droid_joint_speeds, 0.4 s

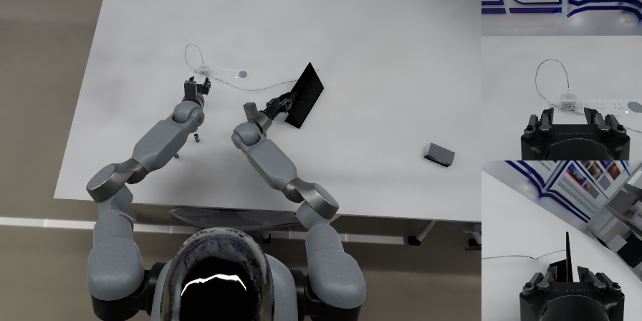R joints -26 87 -28 52 37 -29 72, 727 -200 106, 76 -60 -23, -36 -69 62, 35. L joints 21 -64 29 -60 -68 16 -31, 796 170 85, 86 0 -50, 0 -100 0, 52. Camera 15 -22 1240, 35 1 -94, 5 -100 1

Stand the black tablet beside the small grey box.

[0.01, 0.02, 0.01, -0.06, 0.03, 0.01, 0.02, 0.67, 0.00, 0.00, 0.00, 0.00, 0.00, 0.00, 0.00, 0.49]
